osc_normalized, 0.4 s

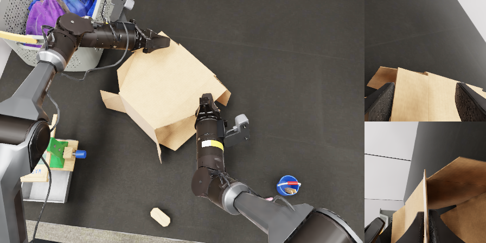R 422 -35 150, 96 10 -25, -23 -21 -95, 3. L 561 105 176, 38 -77 -51, -53 -63 56, 58. Camera 85 -12 854, 36 4 -93, 12 -99 0

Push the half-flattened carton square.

[0.000, 0.000, 0.000, 0.000, 0.000, 0.000, 1.00, 0.008, 0.009, -0.001, 0.003, -0.008, 0.003, 0.04]
